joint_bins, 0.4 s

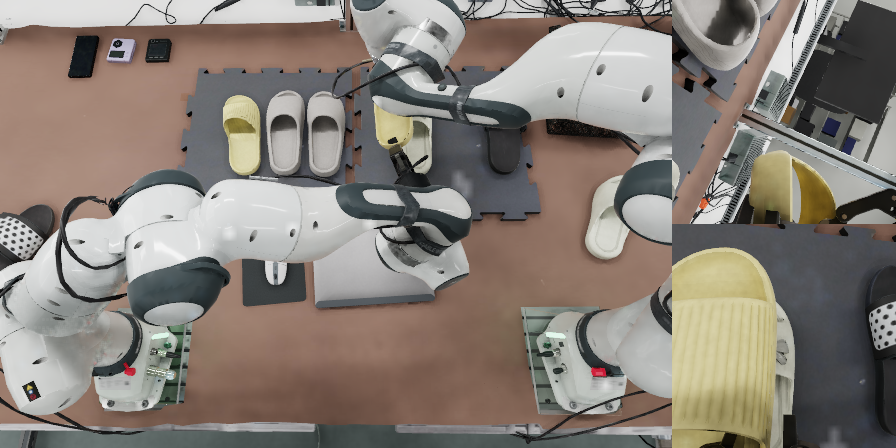R joints 37 27 10 -87 -27 107 57, 545 -128 259, 20 -30 -93, -7 -95 30, 26. L joints -63 48 -17 -84 91 91 117, 425 -93 223, 95 23 -21, 10 41 91, 9. Camera -44 24 1036, 32 2 -95, 0 -100 -2

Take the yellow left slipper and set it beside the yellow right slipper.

133 126 130 143 130 110 126 76 127 129 128 129 129 128 128 0
